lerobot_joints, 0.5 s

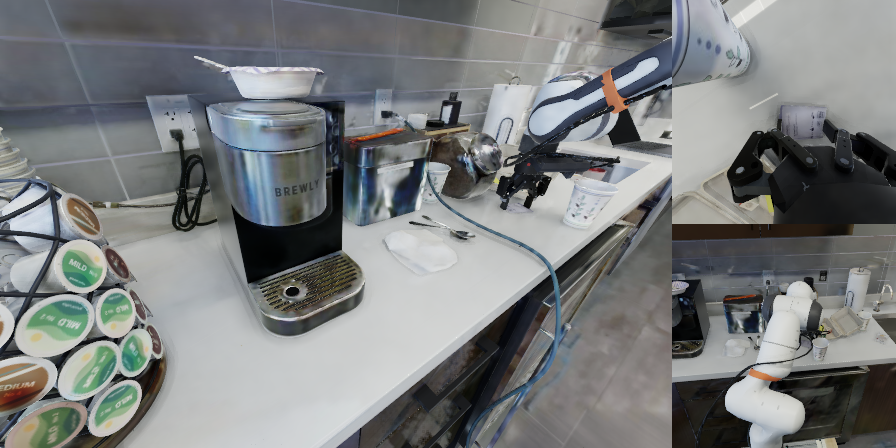R joints -28 40 7 -89 -6 130 9, 655 -273 5, 1 0 -100, 47 88 0, 73. Camera 328 606 370, 73 -47 -50, -54 -84 1
{"j1.pos": -27.9, "j2.pos": 40.3, "j3.pos": 6.8, "j4.pos": -88.9, "j5.pos": -5.9, "j6.pos": 130.4, "j7.pos": 8.5, "grip.pos": 83}

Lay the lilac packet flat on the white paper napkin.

{"j1.pos": -28.1, "j2.pos": 40.0, "j3.pos": 7.0, "j4.pos": -89.7, "j5.pos": -5.8, "j6.pos": 130.5, "j7.pos": 8.1, "grip.pos": 39}
